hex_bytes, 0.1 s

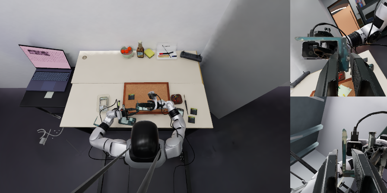R -39 745 302, -89 -43 -15, -45 81 36, 18. L -65 779 273, 96 -27 2, 15 46 -87, 14. Camera 1002, -1 90 44, 100 1 0

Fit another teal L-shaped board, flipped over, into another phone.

8148007AA8078067FEC348198047DC800800800E16
